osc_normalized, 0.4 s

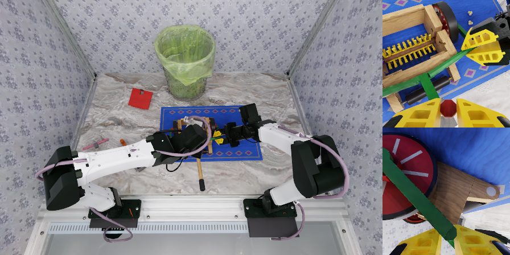R 278 -111 86, 15 73 -66, -90 -18 -40, 10. L 219 -24 164, 53 -39 -75, -38 -90 20, 12. Camera -112 -2 853, 50 0 -87, 0 -100 -1

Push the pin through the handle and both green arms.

[0.000, 0.000, 0.000, 0.000, 0.000, 0.000, 1.00, -0.006, -0.001, -0.004, -0.004, 0.007, 0.000, 1.00]
